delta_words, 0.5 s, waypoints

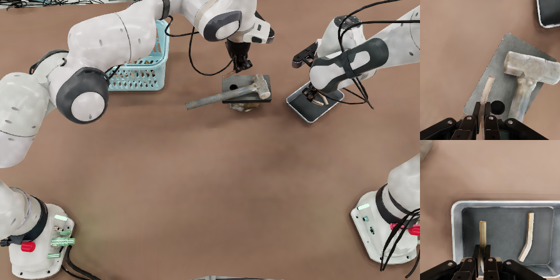R 357 998 670, 0 100 0, 78 0 63, 8. L 88 909 730, 5 100 4, 49 1 -87, 9. Camera 1071, -1 89 45, 100 1 0

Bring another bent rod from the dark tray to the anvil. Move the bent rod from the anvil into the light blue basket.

R left 86 up 95 away 17 ccw 24 close 8 L left 144 up 51 away 36 cw 10 close 9
